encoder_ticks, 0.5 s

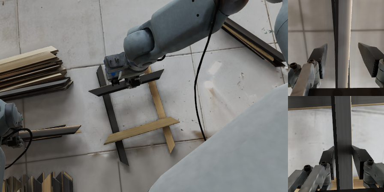R joints 2 63 -91 76 64 -33 -6, 404 -99 44, 6 16 -98, 94 -34 0, 26. L joints 28 -53 30 -72 -137 -3 -69, 459 269 76, 5 7 -100, 88 -48 1, 47. Camera 113 50 1188, 19 -14 -97, -60 -80 0
2066,2760,1008,2911,2771,1675,1983,26,2368,1447,2392,1230,486,2009,1268,47

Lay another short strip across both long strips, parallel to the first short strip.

2073,2789,956,2880,2810,1716,1992,48,2375,1432,2396,1266,491,2014,1291,4
